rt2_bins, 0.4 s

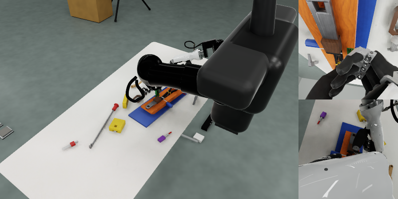R 340 -67 167, 13 71 -69, 97 5 24, 27, tips -36 122 221, -31 165 205, -40 120 158, -60 125 150, -80 130 142. L 403 -32 64, -24 -61 -76, 97 -18 -17, 11, tips 36 131 220, 33 159 206, 41 123 159, 61 128 151, 82 134 144. Camera -118 796 841, 43 -62 -65, -82 -57 0

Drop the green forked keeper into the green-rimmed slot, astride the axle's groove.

0 128 128 128 128 128 128 167 128 128 128 128 128 128 128 128 128 128 128 128 128 128 128 127 128 125 129 128 136 255 128 128 128 128 128 128 128 128 128 128 128 128 128 128 128
